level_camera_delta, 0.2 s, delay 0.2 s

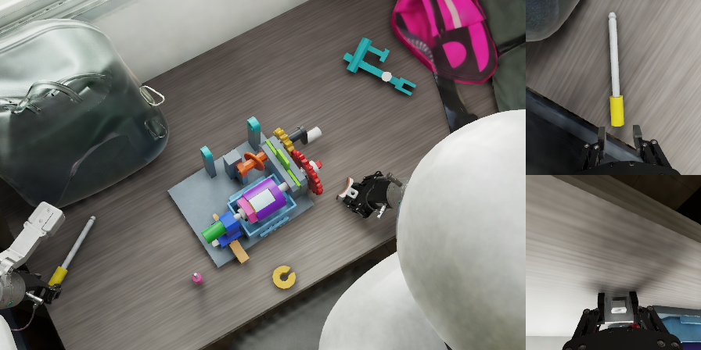R 178 1202 366, -43 86 26, -51 1 -86, 29. L -387 1161 188, 8 97 21, 90 2 -43, 33. Camera 1220, 0 95 32, 100 0 0

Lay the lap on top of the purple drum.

R499500500500499500471 L500500500500500500501
